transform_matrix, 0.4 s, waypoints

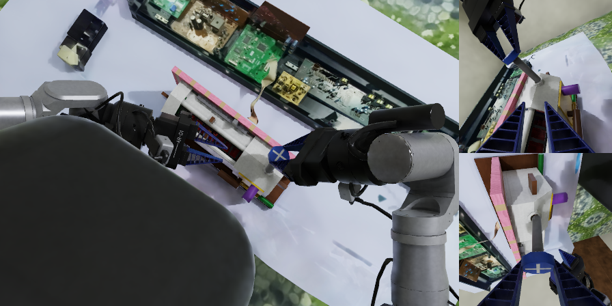R 309 -85 234, -18 48 -86, -97 7 24, 40. L 256 22 191, 27 -95 -17, -87 -16 -47, 28. Camera 145 -71 989, 15 10 -98, 54 -84 0
right matrix: -0.173 -0.969 -0.179 0.309 -0.875 0.068 0.479 -0.085 -0.452 0.239 -0.859 0.234; gripper: 0.040
left matrix: -0.418 -0.867 0.272 0.256 -0.279 -0.162 -0.947 0.022 0.864 -0.472 -0.174 0.191; gripper: 0.028

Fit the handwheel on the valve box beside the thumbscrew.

right matrix: -0.137 -0.986 -0.095 0.304 -0.878 0.076 0.473 -0.085 -0.459 0.148 -0.876 0.233; gripper: 0.000
left matrix: -0.418 -0.866 0.273 0.257 -0.278 -0.164 -0.947 0.022 0.865 -0.472 -0.172 0.191
